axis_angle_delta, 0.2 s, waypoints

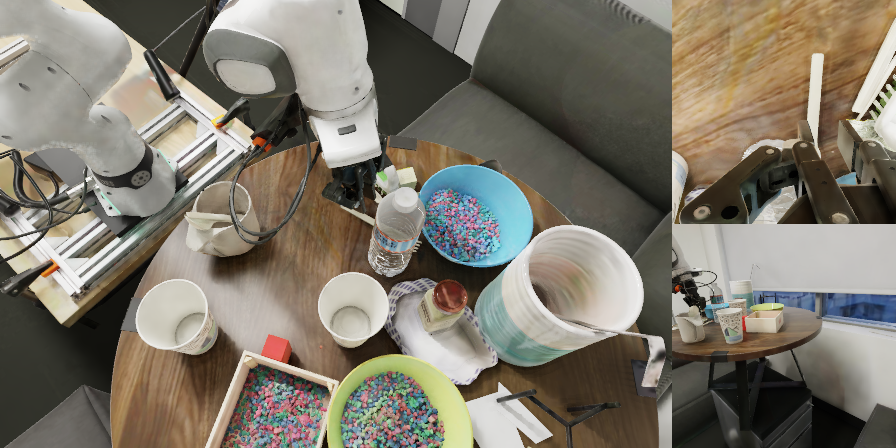R 466 194 58, 24 4 -97, -14 99 0, 25. Camera 660 -93 651, -30 34 -89, 74 67 1

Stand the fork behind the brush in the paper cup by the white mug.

position: -0.8 -0.3 -0.1; rotation: -0.29 -0.20 0.94 0.9; gripper: 2.6
